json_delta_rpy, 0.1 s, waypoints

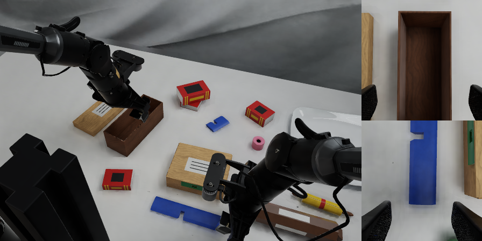R 206 -76 56, 0 34 -94, 100 1 0, 59. L 377 214 95, 35 -8 -93, -22 -97 0, 90. Camera -100 -86 616, 66 23 -72, 32 -95 0

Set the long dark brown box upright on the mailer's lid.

{"right": {"position": {"x": 1.0, "y": 0.9, "z": -0.3}, "rotation": {"roll": -0.3, "pitch": 0.0, "yaw": -0.2}}, "left": {"position": {"x": -3.2, "y": -0.8, "z": -1.8}, "rotation": {"roll": 0.6, "pitch": 0.7, "yaw": -0.2}, "grip": 0.92}}
